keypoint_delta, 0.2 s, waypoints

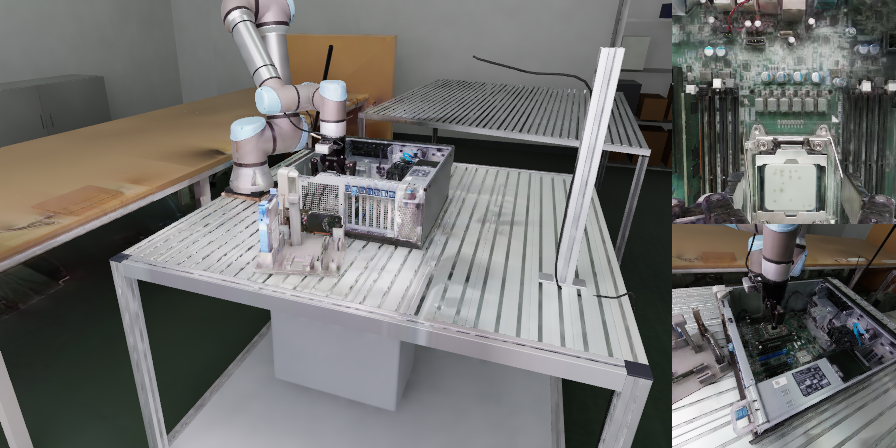R -9 496 1397, 0 100 0, -93 0 37, 67. Camera 570, 0 40 92, 100 0 0

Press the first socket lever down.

R504511510495500502504500498
